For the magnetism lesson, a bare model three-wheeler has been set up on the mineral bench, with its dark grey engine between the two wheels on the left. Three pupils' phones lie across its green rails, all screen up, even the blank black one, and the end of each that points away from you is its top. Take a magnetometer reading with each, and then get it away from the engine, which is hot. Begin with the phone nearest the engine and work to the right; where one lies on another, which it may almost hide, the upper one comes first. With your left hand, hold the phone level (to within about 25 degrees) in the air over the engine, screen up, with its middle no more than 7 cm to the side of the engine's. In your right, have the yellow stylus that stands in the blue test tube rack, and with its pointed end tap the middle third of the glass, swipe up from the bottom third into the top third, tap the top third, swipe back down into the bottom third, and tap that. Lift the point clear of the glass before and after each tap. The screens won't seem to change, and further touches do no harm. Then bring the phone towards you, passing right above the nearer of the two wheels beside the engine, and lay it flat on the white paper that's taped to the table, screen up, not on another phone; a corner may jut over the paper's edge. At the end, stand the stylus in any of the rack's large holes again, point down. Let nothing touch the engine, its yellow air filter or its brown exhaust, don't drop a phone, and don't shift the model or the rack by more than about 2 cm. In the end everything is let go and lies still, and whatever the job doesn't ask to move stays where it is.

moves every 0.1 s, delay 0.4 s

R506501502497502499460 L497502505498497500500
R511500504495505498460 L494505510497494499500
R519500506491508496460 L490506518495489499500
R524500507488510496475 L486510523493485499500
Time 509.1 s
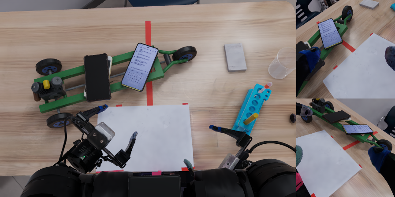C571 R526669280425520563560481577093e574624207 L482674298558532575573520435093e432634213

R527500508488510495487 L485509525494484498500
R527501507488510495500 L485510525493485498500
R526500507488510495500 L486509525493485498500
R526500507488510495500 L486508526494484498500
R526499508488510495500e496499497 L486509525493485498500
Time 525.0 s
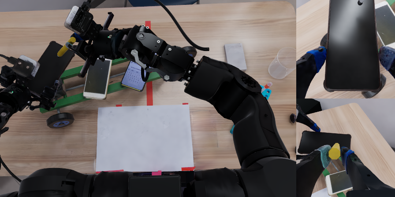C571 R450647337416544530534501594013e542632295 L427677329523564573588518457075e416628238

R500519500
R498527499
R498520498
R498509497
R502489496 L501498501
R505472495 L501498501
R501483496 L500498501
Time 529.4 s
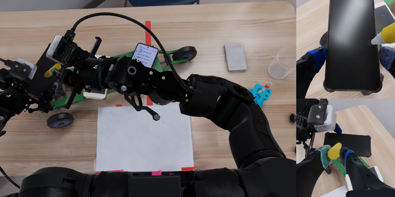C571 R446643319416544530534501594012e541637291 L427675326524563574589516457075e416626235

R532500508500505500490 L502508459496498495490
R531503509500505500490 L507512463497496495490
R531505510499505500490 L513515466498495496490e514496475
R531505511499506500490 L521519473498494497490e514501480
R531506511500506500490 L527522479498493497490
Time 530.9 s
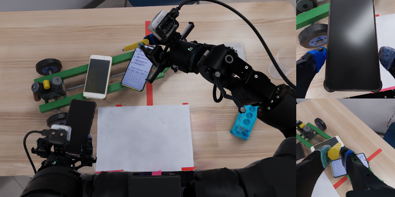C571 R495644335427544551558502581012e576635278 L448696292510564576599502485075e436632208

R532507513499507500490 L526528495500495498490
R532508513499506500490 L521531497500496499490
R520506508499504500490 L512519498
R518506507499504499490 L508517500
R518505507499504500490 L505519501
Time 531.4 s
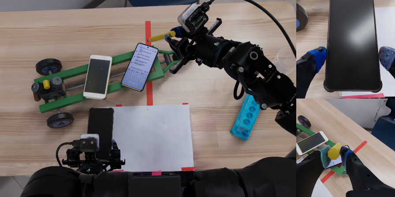C571 R510646341433544559566501575012e583633272 L462708290500564577600501499075e449642208

R521505508499504500490 L505522499
R513504504 L506514498
R511504503500502500490 L506505500
R510504503500502500490 L505501500
R511505504 L505501499
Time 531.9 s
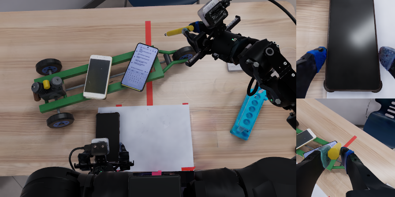C571 R521647346437545564572501570012e586631269 L465719289496564577600501503075e455647211

R509504503499502500490 L505501499
R509503503 L505501499
R509503503499502500490 L505501499
R509503503 L504501499
R507503502 L503500499
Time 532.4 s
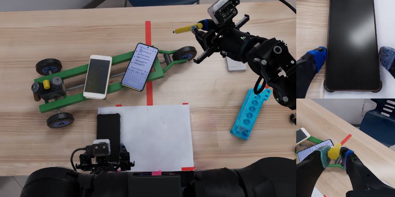C571 R526648348439545566574501567012e587630268 L465721289496563577600501503075e456649213

R505503501
R503503500
R501502500
R501502500
R501502500
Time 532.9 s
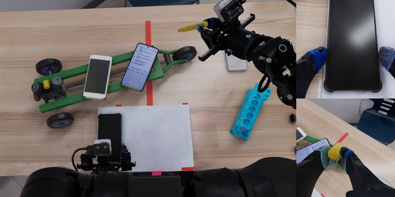C571 R529649349441545567575501566012e588629267 L466721289497563577600501503075e456649213

R501502500
hold
hold
hold
hold
L500500500500500500514
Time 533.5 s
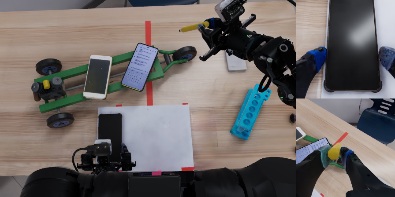C571 R530649349441545567575502566012e588629267 L466721289498563577600501502075e456649213

L500500500500500500514
L499500500500500500512
L496501500
L496501500
L498501499
L498500499
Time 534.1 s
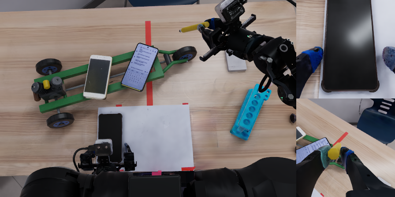C571 R530649349441545567575502566012e588629267 L467721290499563577600500502087e456649213

L499493500
L499487500
L499477500500500500505
L498471500500500500505
L498468505
L497469509500501501500
L496472517500502501500
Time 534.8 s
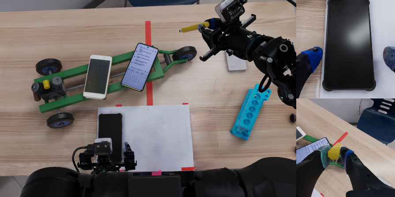C571 R530649349441545567575502566012e588629267 L467717290499563577600500502089e455647211

L495476522
L494481529501503500500
L493485534502503500500
L492488535502503500500
L493489535501503500500
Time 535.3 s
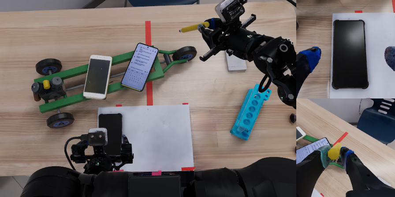C571 R530649349441545567575502566012e588629267 L466704294500565576600500500092e451644209

L492489535501503501500
L493490535
L492491534501502500500
L493490534500503500500
L493493522
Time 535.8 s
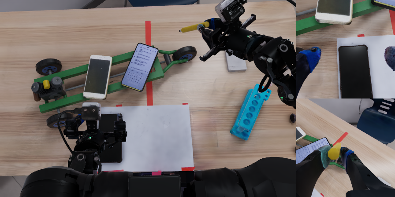C571 R530649349441545567575502566012e588629267 L463698309504565576600500495092e447649218

L495493520501501500500
L496497519500502500500
L495494521
L496496513
L498497510500501500500
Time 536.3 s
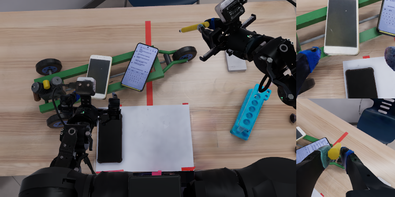C571 R530649349441545567575502566012e588629267 L460694323507565576600500491092e445654230

L498498510
L497497511
L497498509500501500500
L498498508
L498498508
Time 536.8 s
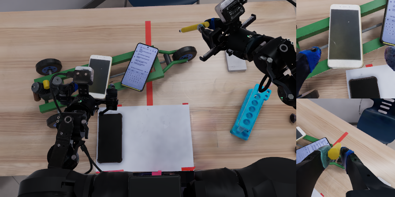C571 R530649349441545567575502566012e588629267 L458693329508564576599501489092e444655236

L499498508500501500500
L498499507
L499500503
L500500501
hold
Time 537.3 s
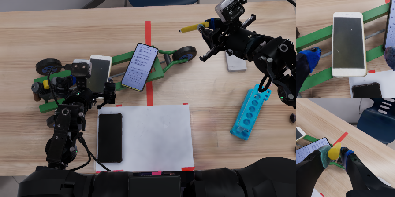C571 R530649349441545567575502566012e588629267 L457691334509564576599501488092e443655240

hold
L500508501499500500490
L500517501499499500490
L499525501500498499495
L500529501
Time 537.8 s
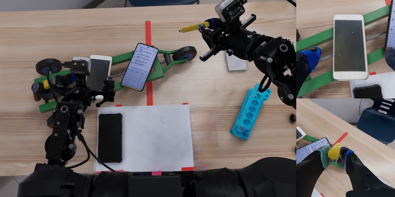C571 R530649349441545567575502566012e588629267 L457691335509564576599501487092e443655241

L500525500
L501520500
L501513501
L501510500
L501504501500500501460
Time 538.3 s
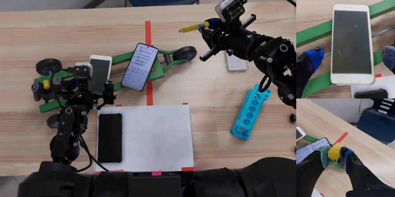C571 R530649349441545567575502566012e588629267 L456701335508564576599500489083e445656242

L501501501500500500460
L500500501500500500460
L500500500500500500460
L500500500500500500460
R490499497500499500490 L500494501
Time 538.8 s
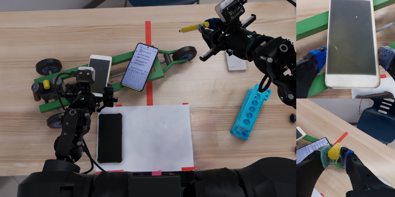C571 R530649349441545567575502566012e588629267 L457706335508565576599500489071e447657243

R480497494500497500490 L500487500
R468495490501493500490 L500478500
R464493489501492500490 L498469501
R466493490501493500490 L498469502502501500490
R467493490501493500490 L495470501502503502490
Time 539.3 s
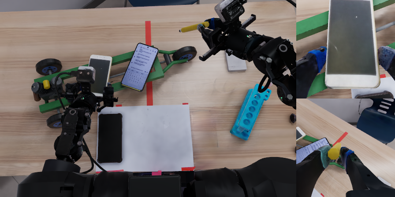C571 R529649349441546567575502566012e587630268 L457706335508566575599500489071e446657243

R465494490501493499490 L492470500502505503490
R466493490501493499490 L491471500503505503490
R466493490501493500490 L489475499503507503490
R466493490501493500490 L487478498502509504490
R467493490501493500490 L485480498502508504490
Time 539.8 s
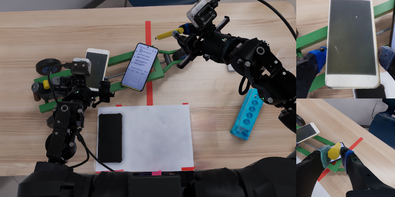C571 R512648343433546559567502574012e582633272 L456693335509566574599502486071e443655242

R467493490501493500490e480508512 L482482498503508504490
R465493490501493500490e477508513 L479485497502508505490
R467493490501493500490 L478486497502507504490
R469494491501493500490 L476488497502506503490
R467495491501493500490 L472492496502506503490
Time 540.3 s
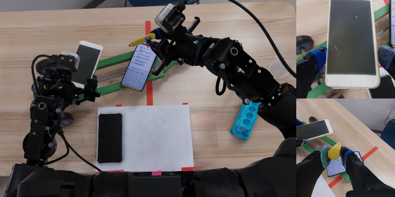C571 R496645338427546550558502582012e575636279 L450683334516565574596508473071e435650241

R469495492501494499490 L472494496502505503490
R468496492501494499490 L471496495501503503490
R466496492501494499490 L471497495501503502490
R468497491500494499490 L473497496501503501490
R469500494500496500490 L483498498e487483499
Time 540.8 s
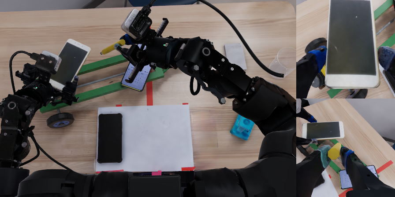C571 R478642332420545541546502589012e564638285 L439677332522564573591515460071e427643239

R469505496501497499490 L494498500e489484500
R470506496501497499490
R481502498
R486504500
R486506502 Le495491500
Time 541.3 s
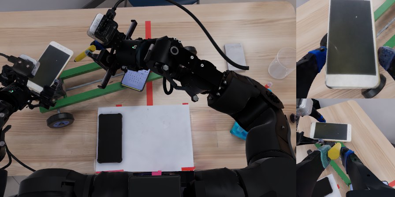C571 R462642328417545533537502593012e552638290 L427676330523564573588518456071e421637238

R486506500 Le494490500
R489505500
R491504501500499500490
R492504501
R493503501
